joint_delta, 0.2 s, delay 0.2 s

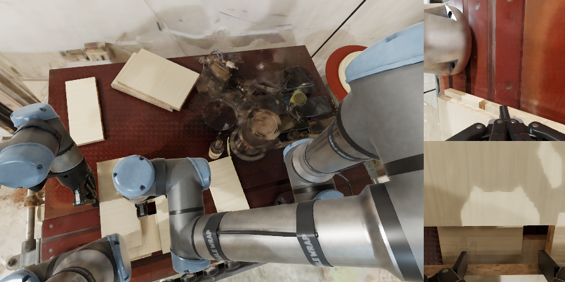R joints -5 -105 -122 -33 91 174, 178 138 51, 0 17 -99, -100 -1 0, 88. L joints -81 -83 -138 -85 92 -84, 182 269 66, -58 -5 -81, 81 1 -59, 0. Camera 88 0 747, 31 -18 -93, -23 -97 11

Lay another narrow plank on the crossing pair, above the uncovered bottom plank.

R540524469519494540500 L484544464490487490500
